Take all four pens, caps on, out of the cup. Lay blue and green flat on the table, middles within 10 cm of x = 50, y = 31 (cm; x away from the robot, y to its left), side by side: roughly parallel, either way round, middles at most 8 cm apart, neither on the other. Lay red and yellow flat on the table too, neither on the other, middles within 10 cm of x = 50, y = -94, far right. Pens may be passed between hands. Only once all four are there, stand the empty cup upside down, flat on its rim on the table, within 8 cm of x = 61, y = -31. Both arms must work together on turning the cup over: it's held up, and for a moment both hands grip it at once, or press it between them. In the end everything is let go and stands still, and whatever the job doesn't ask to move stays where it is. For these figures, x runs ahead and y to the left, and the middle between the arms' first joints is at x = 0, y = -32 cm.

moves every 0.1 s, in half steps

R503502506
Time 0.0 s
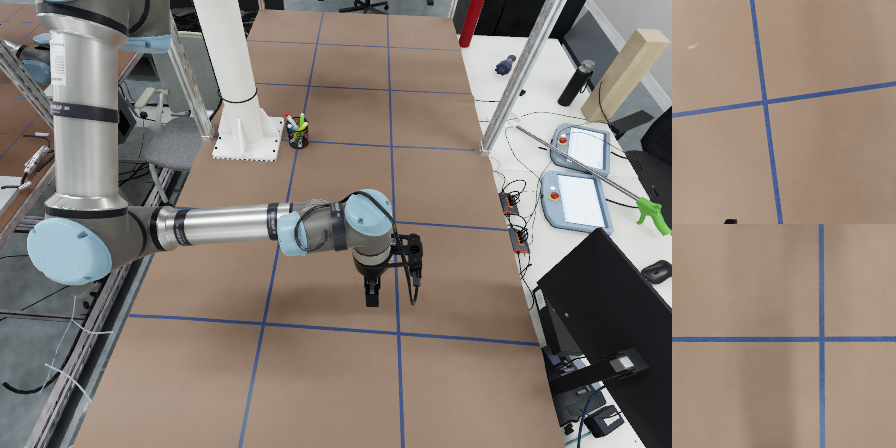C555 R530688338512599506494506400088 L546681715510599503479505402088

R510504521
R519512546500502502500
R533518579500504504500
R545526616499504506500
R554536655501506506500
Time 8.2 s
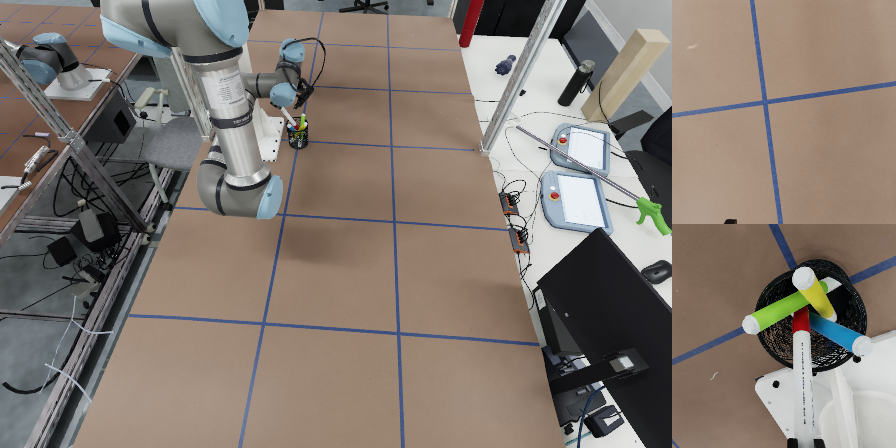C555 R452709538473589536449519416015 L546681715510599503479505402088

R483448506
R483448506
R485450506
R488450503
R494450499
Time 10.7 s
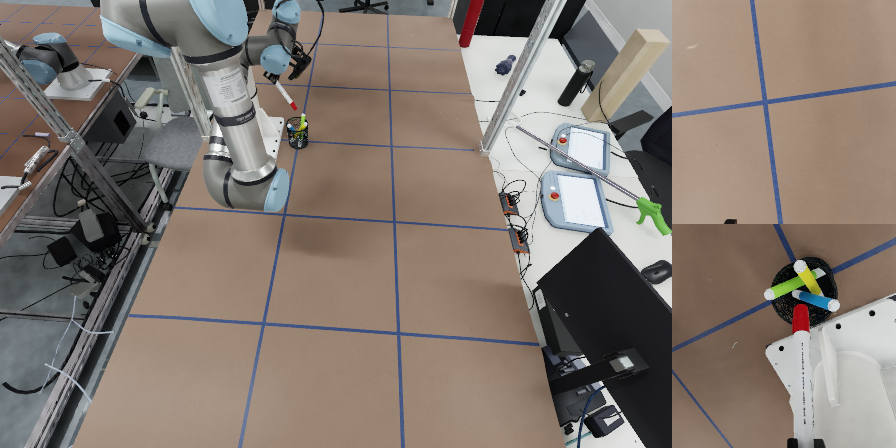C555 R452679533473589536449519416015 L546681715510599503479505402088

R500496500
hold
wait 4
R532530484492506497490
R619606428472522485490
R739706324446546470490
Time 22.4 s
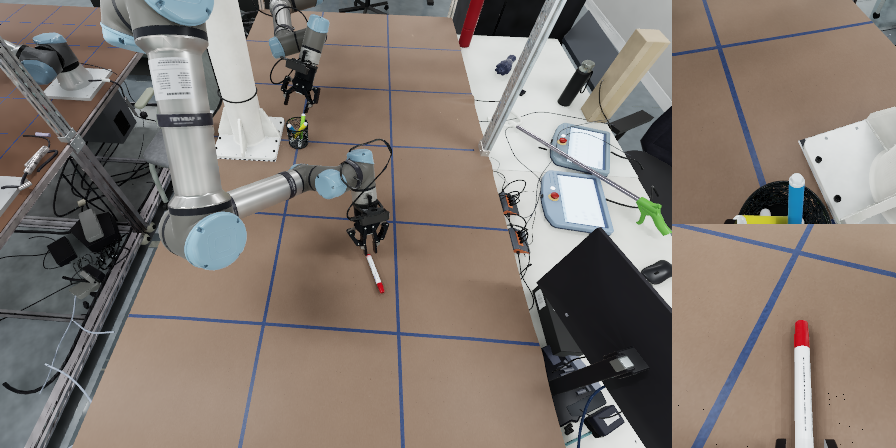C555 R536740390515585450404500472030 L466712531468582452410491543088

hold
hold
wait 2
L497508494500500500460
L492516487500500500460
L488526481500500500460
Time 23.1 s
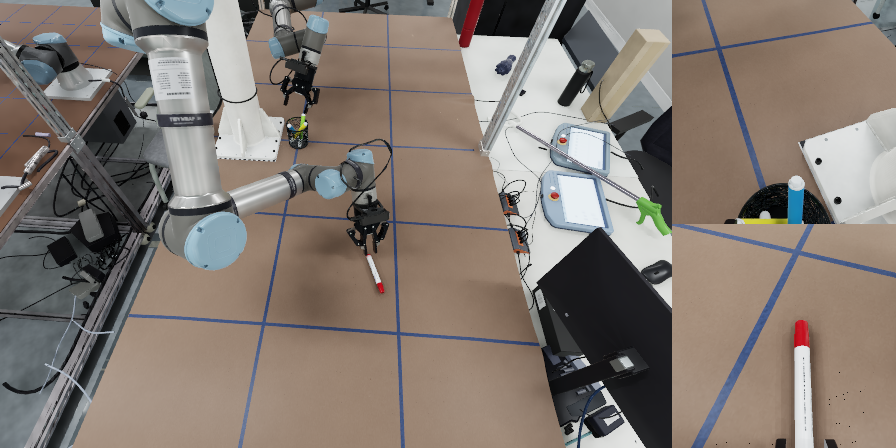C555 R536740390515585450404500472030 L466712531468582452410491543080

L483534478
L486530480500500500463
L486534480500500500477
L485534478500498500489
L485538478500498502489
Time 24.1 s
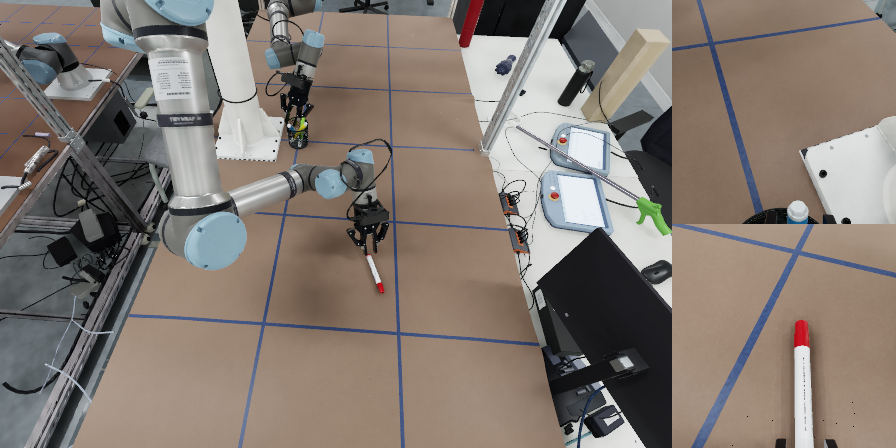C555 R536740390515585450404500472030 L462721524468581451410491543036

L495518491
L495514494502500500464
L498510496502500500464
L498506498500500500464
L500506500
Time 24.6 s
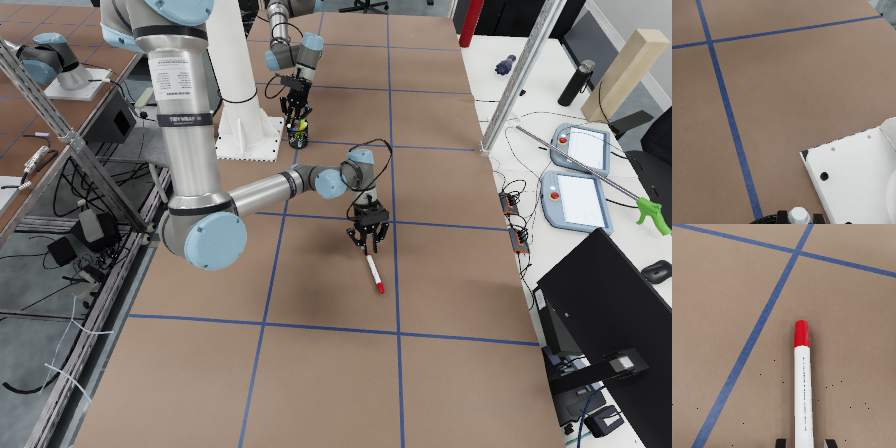C555 R536740390515585450404500472030 L461723523468582452410491543018

L500504500500500500478
L500504500500500500486
L500504502502500500486
L500502502502500500486
hold
hold
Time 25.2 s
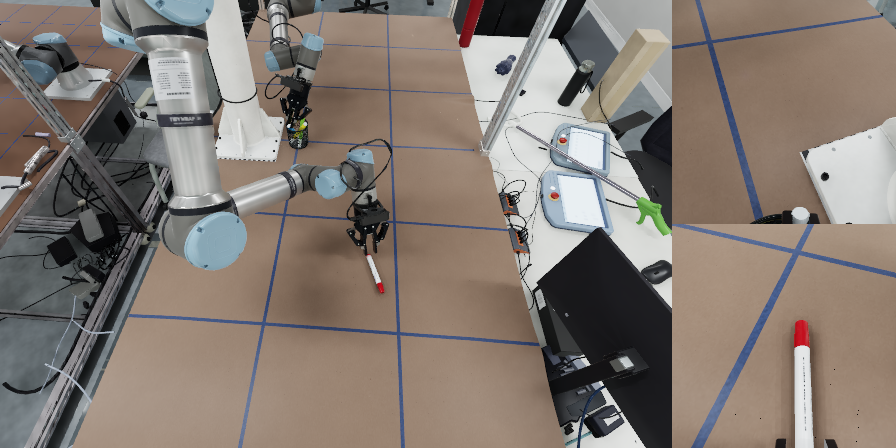C555 R536740390515585450404500472030 L461723523468582452410491543015

hold
hold
L498492496
L495482491
L494470485
L494462479
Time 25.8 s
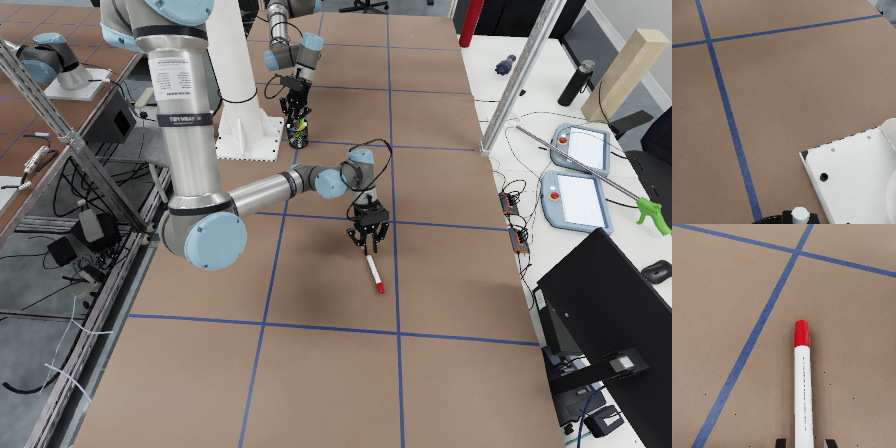C555 R536740390515585450404500472030 L461722523468582452410490543015

L493454475
L493454473
L491452473
L493458477
L494458479
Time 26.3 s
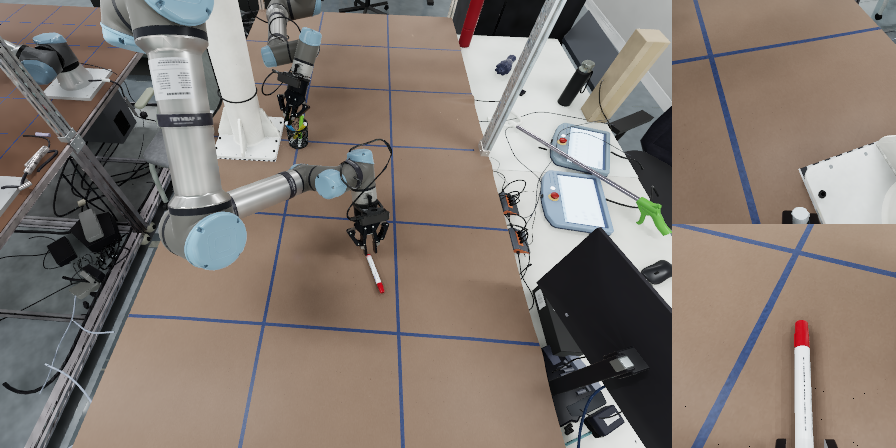C555 R536740390515585450404500472030 L460716519468582452410490543015

L494456481
L494454481
L494452481
L494450481
L494450481
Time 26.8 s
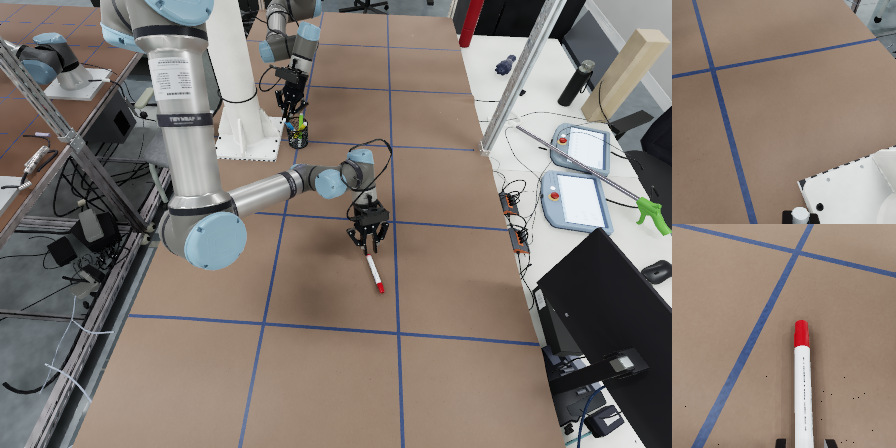C555 R536740390515585450404500472030 L459710516468582452410490543015

L494448481
L494456483
L497454488
L499454494
L502450498
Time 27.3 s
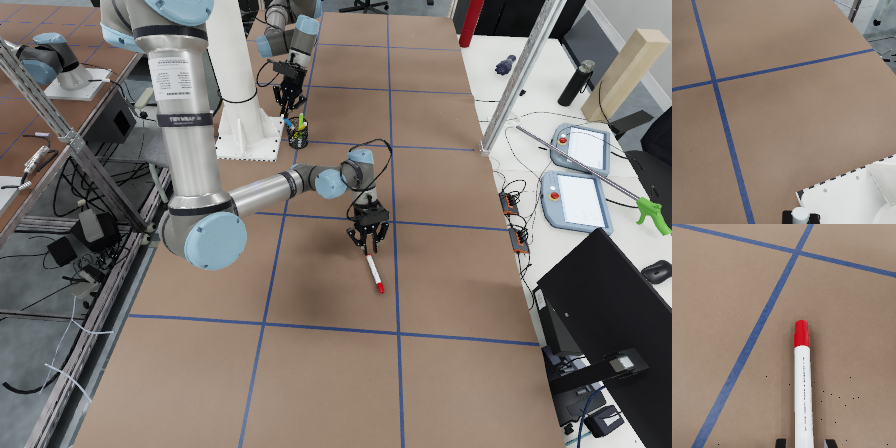C555 R536740390515585450404500472030 L458704514468582452410490543015

L502448500
L506446501
L506444501
L506444503
L506452503
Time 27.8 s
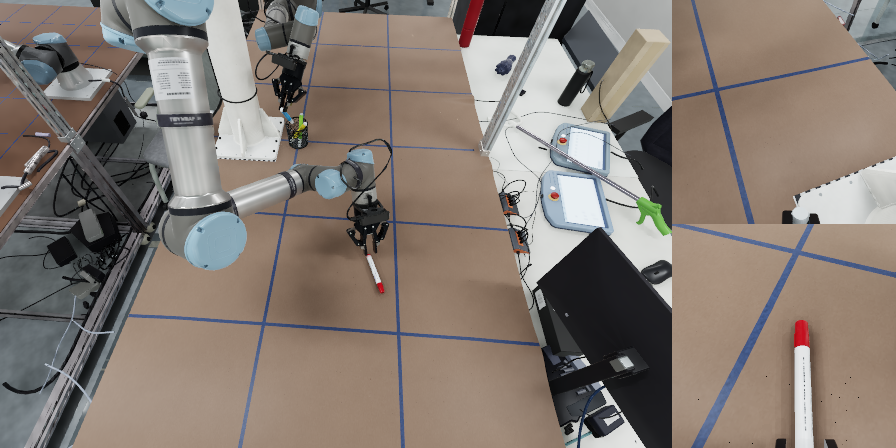C555 R536740390515585450404500472030 L458698514468582452410490543015

L507454505
L509454509
L510452513
L512450515
L512448517
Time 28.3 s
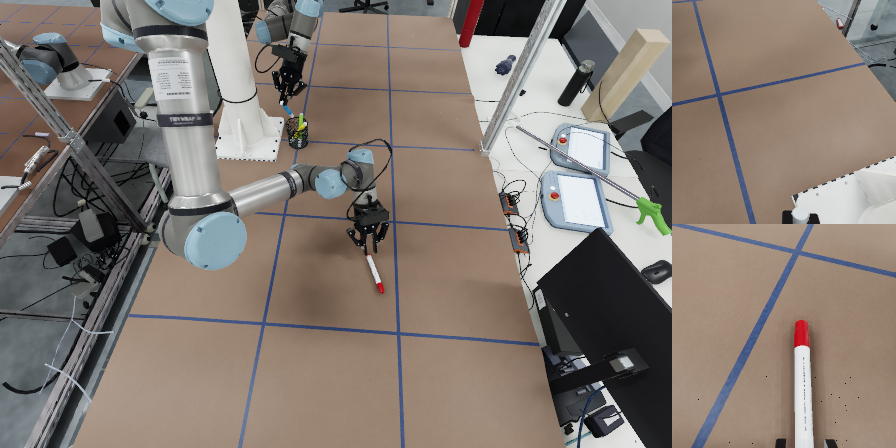C555 R536740390515585450404500472030 L459691516468582452410490543015

L512448517
L512448517
L510454513
L509466509
L507476505
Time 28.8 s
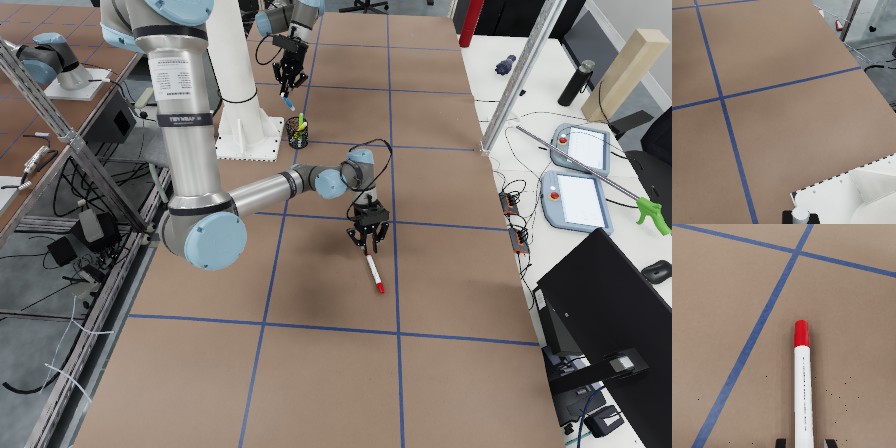C555 R536740390515585450404500472030 L460684518468582452410490543015

L504484504
L504490502
L502492502
L502494502
L502496500
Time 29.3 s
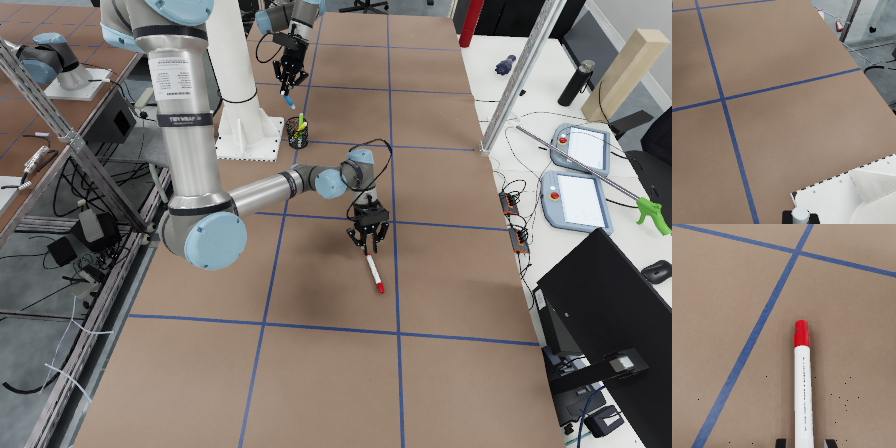C555 R536740390515585450404500472030 L461683518468582452410490543015

hold
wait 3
L528526517504498496490
L608592568518496482490
L726678661536490464490
L713666655536490466490
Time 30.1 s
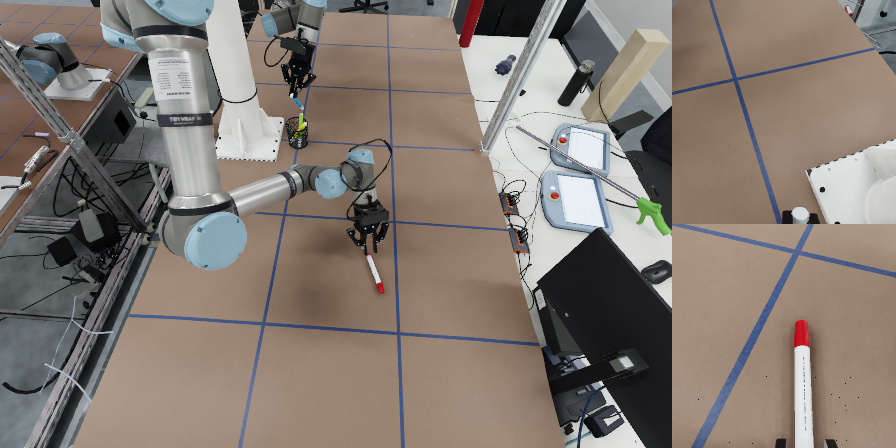C555 R536740390515585450404500472030 L472692525475586456409494541015

L672632629529492473490
L743670722544490465490
L690632683535492474490
L655604653530494478490
L732642781549490470490
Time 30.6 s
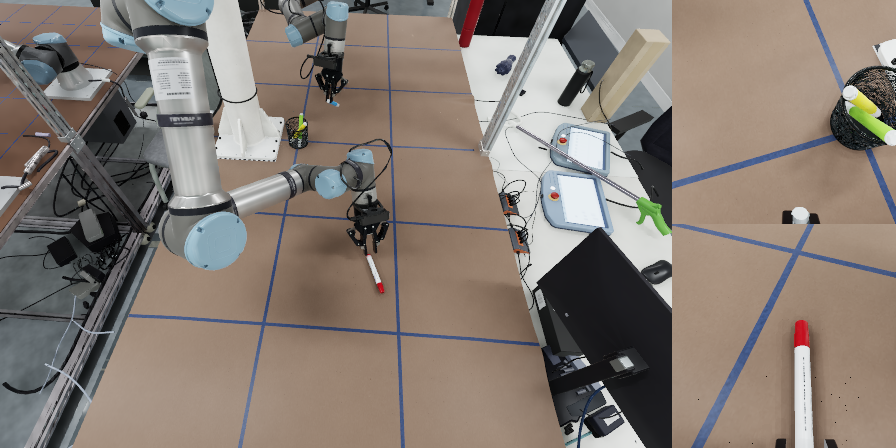C555 R536740390515585450404500472030 L502713551491596472407502536015

L686610734540490477490
L650588698532492482490
L707608833552488478490
L660584775542490483490
L629566727535492486490
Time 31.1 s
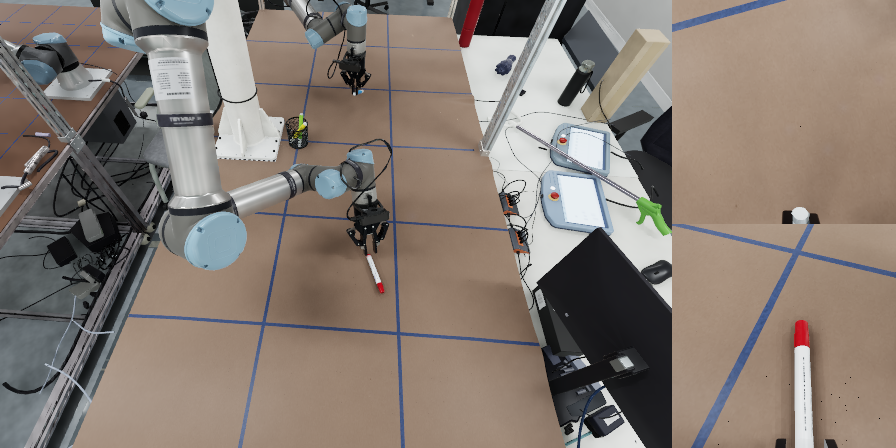C555 R536740390515585450404500472030 L530729589503600494406505533015

L657570852551488484490
L619552784539490489490
L593540733533492492490
L598536829543488493490
L570526760534490496490
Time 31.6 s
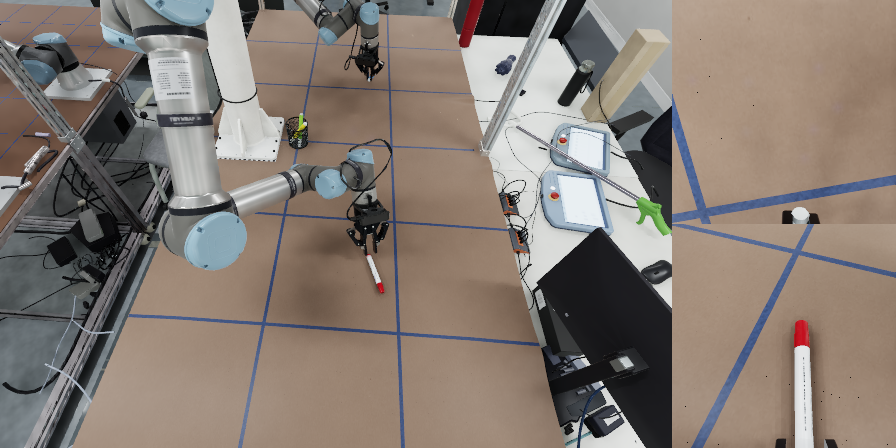C555 R536740390515585450404500472030 L548736630509599514404504529015

L552518707528492497490
L548514756532490498490
L538510739530490501490
L527508698524492499490
L516504639516494500490
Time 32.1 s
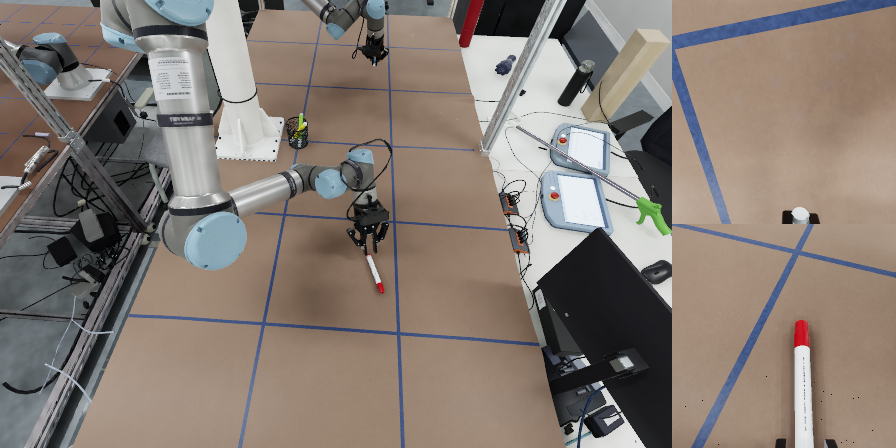C555 R536740390515585450404500472030 L555738664509595529403501525015

L507502580510498501490
L503502542
L501502522
L499502512
L499502508
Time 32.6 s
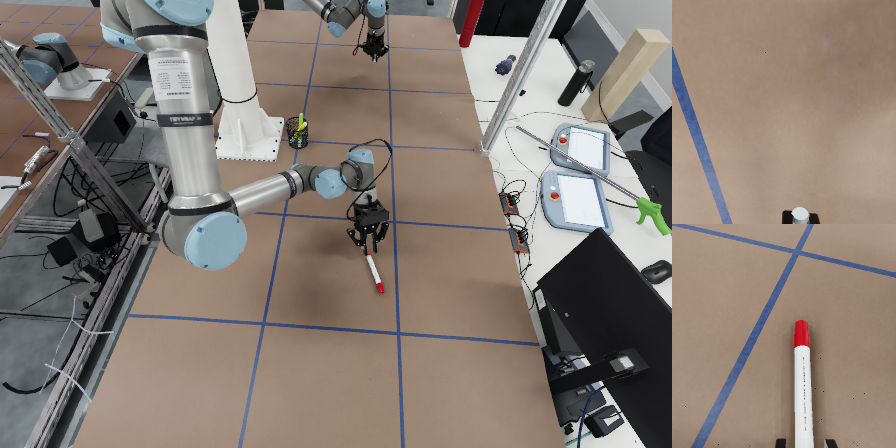C555 R536740390515585450404500472030 L556738672508594532403500525015

hold
hold
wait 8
L500512498
L500524498
L500534498
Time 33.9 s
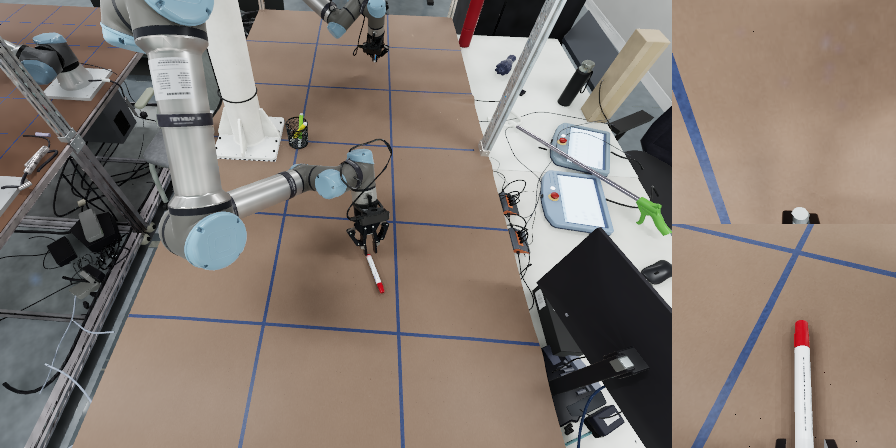C555 R536740390515585450404500472030 L556739672508594532403500524015

L500540500
L500540500
L500532500
L500528500
L500526502
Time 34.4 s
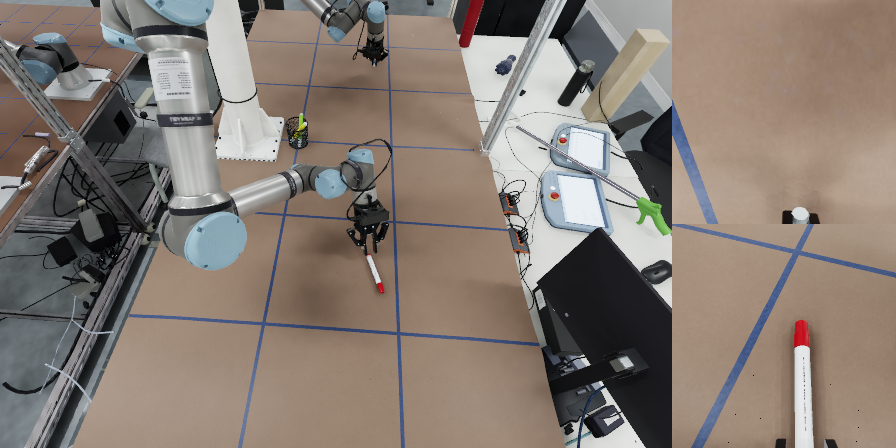C555 R536740390515585450404500472030 L556745672508594532403500524015

L500522502
L500520502
L498514502500500500516
L498510500500500500516
L498506500500500500516
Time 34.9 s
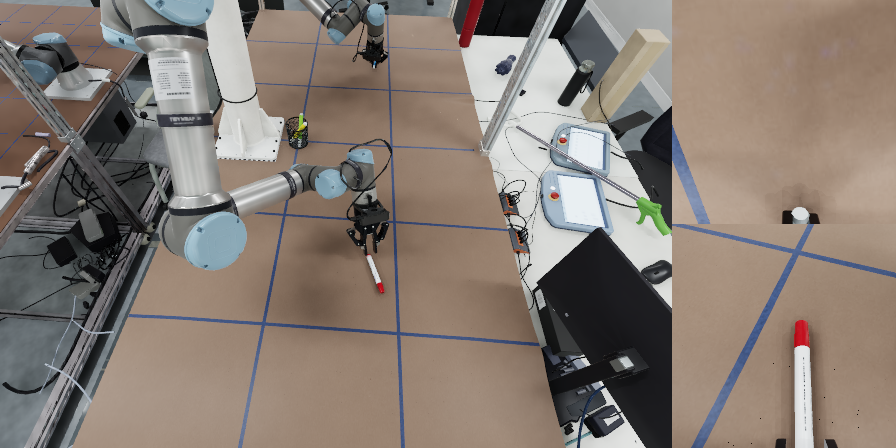C555 R536740390515585450404500472030 L556747672508594532403500524019

L498504500500500500516
L500502502500500500508
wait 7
L500488500
L500476500
L500464500
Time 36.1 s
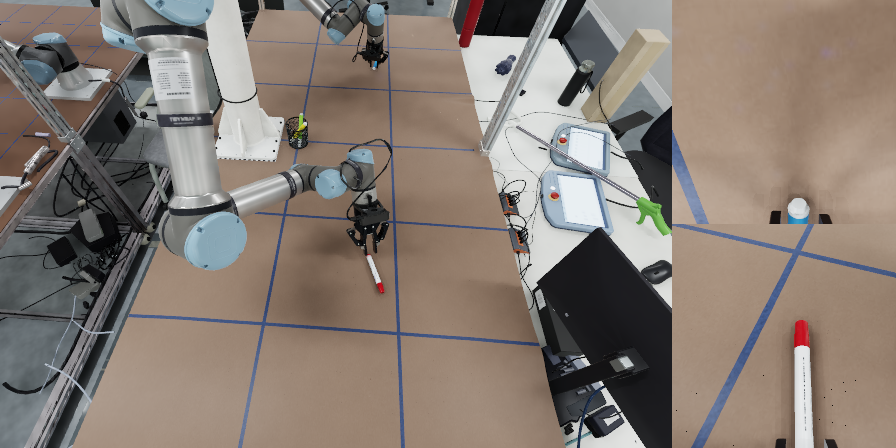C555 R536740390515585450404500472030 L556746672508594532403500524031

L500454500
L500454500
L500466500
L500476500
L500486500
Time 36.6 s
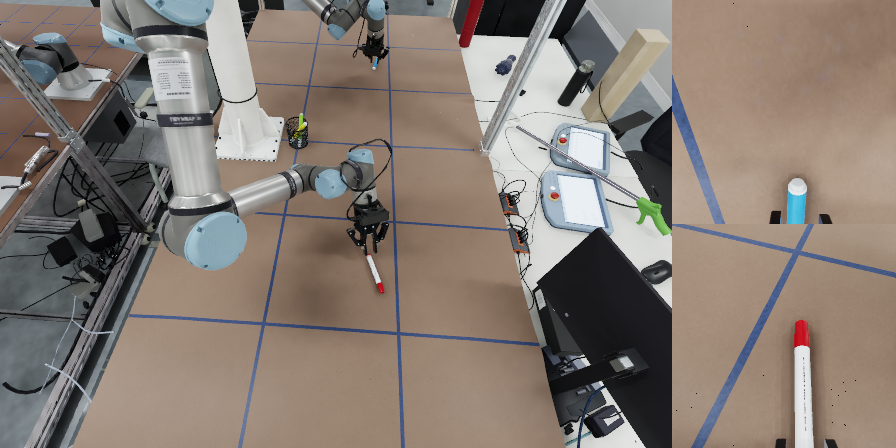C555 R536740390515585450404500472030 L556741672508594532403500524031

L500492500
L500496500
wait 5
R498500536502492502500
R488494640505470507500
R463482788512436517500
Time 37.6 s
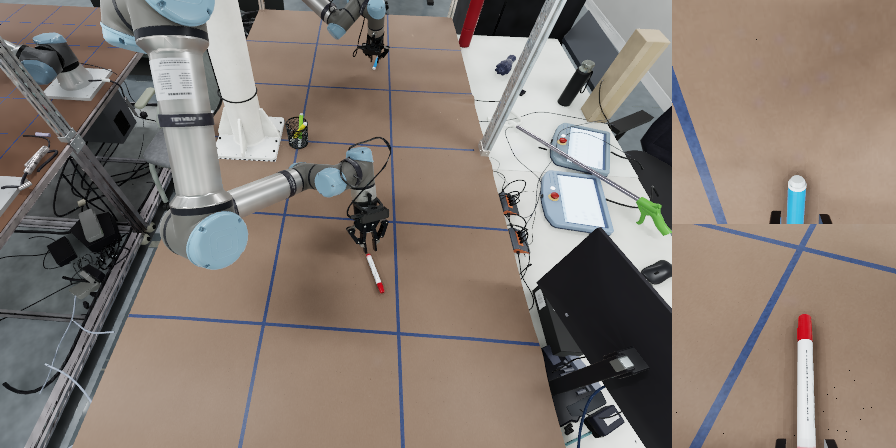C555 R536740396516586451405499468030 L556740672508594532403500524031

R463484772512440515500
R467484719509452511500
R424466807514430517500
R433470741512444513500
R444474696509454511500
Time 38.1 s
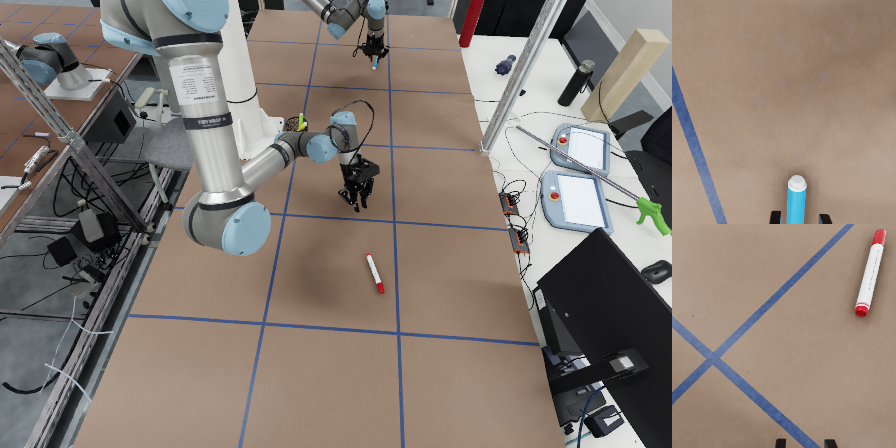C555 R529737436523590463420495440030 L556740672508594532403500524031

R385444797516430516500
R403452739514442513500
R416460695511454511500
R351422777520430514500
R376434720515444510500
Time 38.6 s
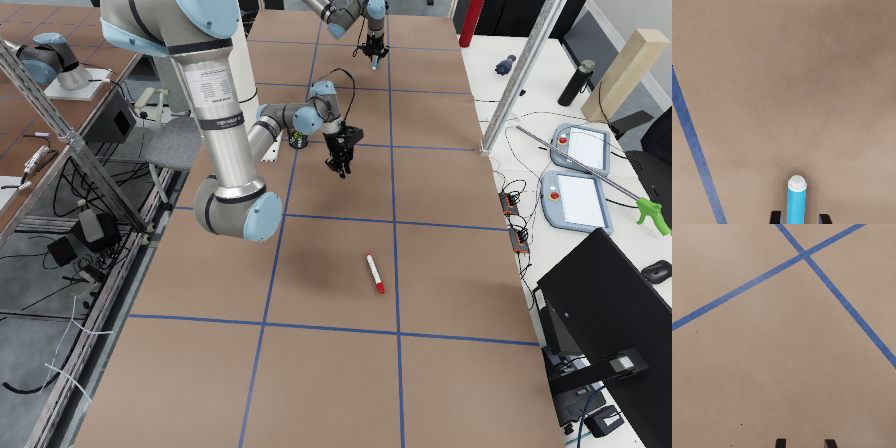C555 R515730471526594476441496419030 L556740672508594532403500524031

R398444677513454509500
R338404734519434512500
R370422682515448510500
R311380733524428513500
R349402678519444510500
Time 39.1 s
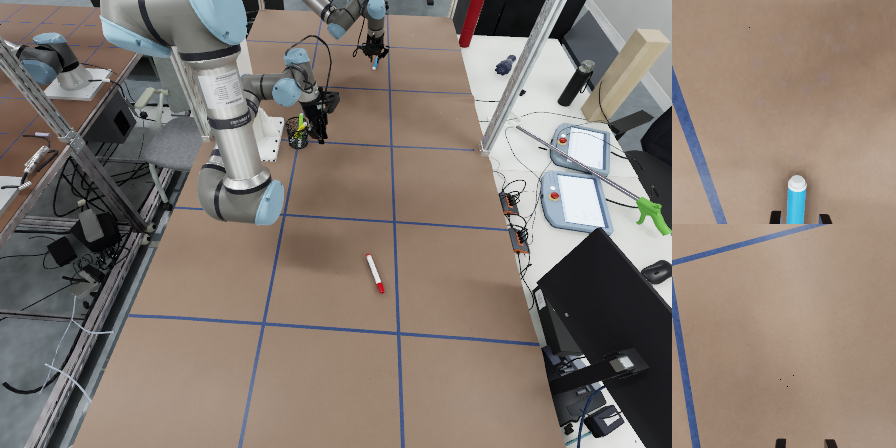C555 R493717503525597493469501405030 L556740672508594532403500524031

R330384683523440509500
R354396648519448508500
R390420607515462506500
R427446567511476505500
R460470537506486503500
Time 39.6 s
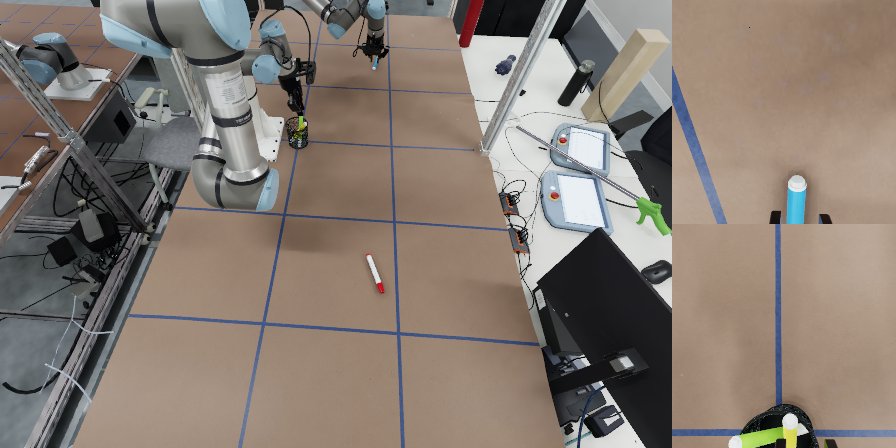C555 R474704523521598507492509401030 L556740672508594532403500524031

R480484518502494502500
R489492509
R493496505
R496498502
hold
